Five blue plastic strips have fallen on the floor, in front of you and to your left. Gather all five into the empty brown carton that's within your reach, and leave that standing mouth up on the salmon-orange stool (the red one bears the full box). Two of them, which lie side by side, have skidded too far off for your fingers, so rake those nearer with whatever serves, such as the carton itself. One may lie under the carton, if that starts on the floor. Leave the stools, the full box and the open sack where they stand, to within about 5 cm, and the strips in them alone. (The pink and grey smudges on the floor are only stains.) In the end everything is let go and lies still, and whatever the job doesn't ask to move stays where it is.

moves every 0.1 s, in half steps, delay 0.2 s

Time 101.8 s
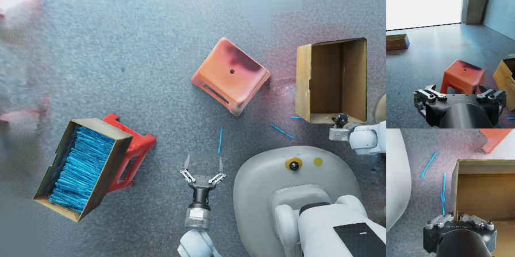C599 R622825231499599517498483599009e658670242 L490742207505559581600500494104e532705069

R496480518494494497492 L496528482494502501460e470464475
R497480514494494497492 L496528482494502499466e460456472
R501480514494492497492e473464512 L496532478492502499478
R499480512494492499492e469462511 L496530480494500499489
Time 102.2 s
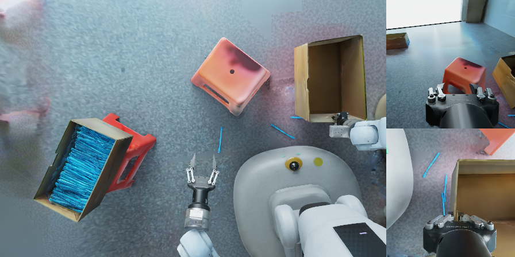C599 R621822233500599512494488599009e656665243 L489746204505561579600500493051e529701066

R499480514494494499492 L496528482494502501500e475470484
R501486510496496498492 L497522486e469466483
R499484512496494498492 L498524484494502499500
R499480512494492497492 L498526484492500499500
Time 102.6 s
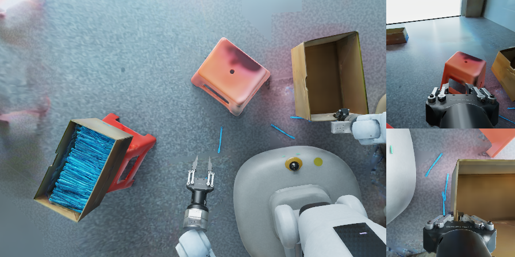C599 R620818235500600508489492599009e652659245 L488750201506563577600501492041e525696063

R498478520496492498492 L496526482492500499500
R496478520496492498492 L496526482494502499500e475474490
R497478516496492496492 L496528482494502501500e471470489
R497476516496494496492 L496530480492502501500
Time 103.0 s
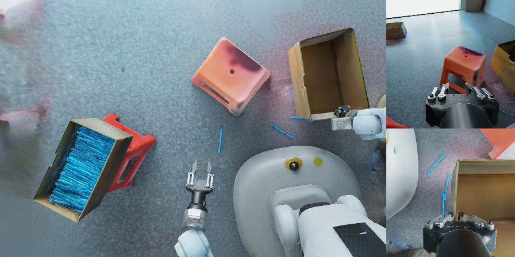C599 R620814237501600503484497599009e650654245 L487755198506566574600500492041e522693062

R499476516496494498492 L498528482492502499500
R501482516498494498492 L497522486
R499484514498494498492 L497522486494502499500
R497480512496494496492 L496526482492502499500e474478496
